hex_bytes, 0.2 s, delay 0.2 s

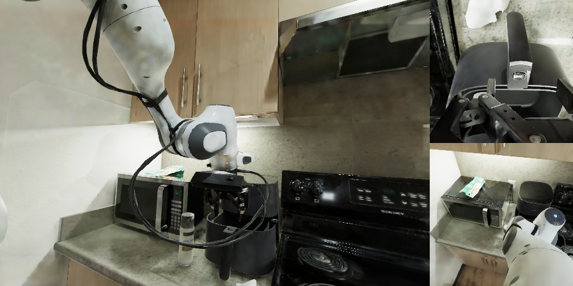R 50 184 566, 12 94 31, -92 0 38, 72. Camera 391, 0 -8 100, 100 -4 0

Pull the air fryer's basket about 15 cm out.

8038018118097F6800257
